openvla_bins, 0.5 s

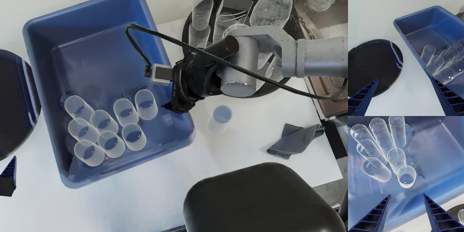R -25 -58 884, -60 17 78, 6 -96 26, 64. L -406 91 747, 8 -64 77, 99 11 -1, 103. Camera 1013, 0 -26 -97

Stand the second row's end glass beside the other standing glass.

114 132 146 128 127 128 158 128 128 128 128 128 128 255
